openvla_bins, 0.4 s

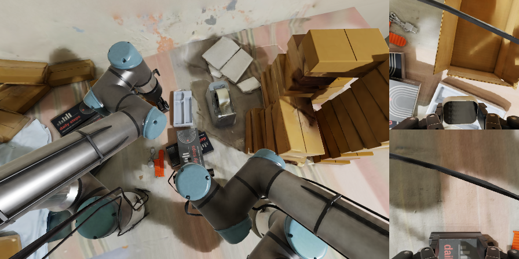R -3 179 648, 0 23 97, -98 17 -4, 56. L -134 -105 713, 16 28 95, -45 -83 32, 50. Camera 761, -3 -37 -93

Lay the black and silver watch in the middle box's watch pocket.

128 128 128 128 128 128 164 146 92 179 137 156 163 29
